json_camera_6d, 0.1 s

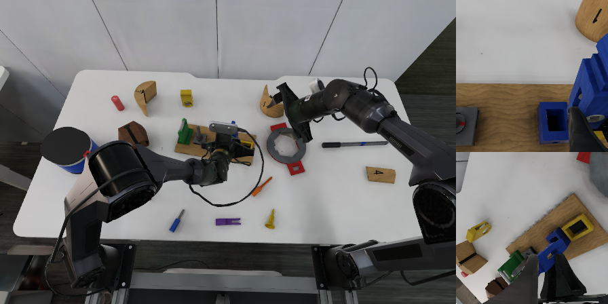R 147 -97 664, -40 7 91, 47 87 14, 80. L 16 -42 765, 25 -43 87, 97 14 -20, 20. Camera 765, 2 -44 -90
{"right": {"position": [0.147, -0.097, 0.664], "rotation": [0.786, -0.489, 0.378, 0.472, 0.870, 0.144], "gripper": 0.080}, "left": {"position": [0.016, -0.042, 0.765], "rotation": [0.035, -0.892, -0.451, 0.969, 0.141, -0.204], "gripper": 0.020}}

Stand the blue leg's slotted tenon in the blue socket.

{"right": {"position": [0.147, -0.097, 0.664], "rotation": [0.787, -0.488, 0.377, 0.471, 0.871, 0.144], "gripper": 0.080}, "left": {"position": [0.007, -0.049, 0.762], "rotation": [0.098, -0.840, -0.534, 0.980, 0.175, -0.095], "gripper": 0.000}}
